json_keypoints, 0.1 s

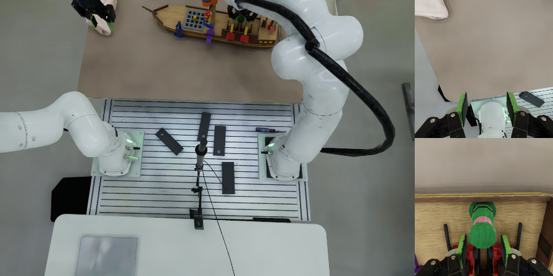R 572 -172 72, 0 0 -100, -16 -99 0, 52. L 387 381 252, 0 0 -100, -17 -98 1, 60. Camera -240 -26 1003, 25 0 -97, 3 -100 1
{"right": {"points": [571.3, -171.6, 192.1, 577.5, -136.5, 72.0, 565.8, -207.5, 72.2]}, "left": {"points": [387.6, 381.4, 372.0, 380.4, 341.3, 252.2, 394.3, 420.3, 251.8]}}

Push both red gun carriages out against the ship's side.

{"right": {"points": [570.4, -171.2, 187.5, 576.5, -135.6, 67.6, 564.9, -206.3, 67.4]}, "left": {"points": [387.6, 381.5, 372.0, 380.4, 341.5, 252.2, 394.2, 420.1, 251.8]}}
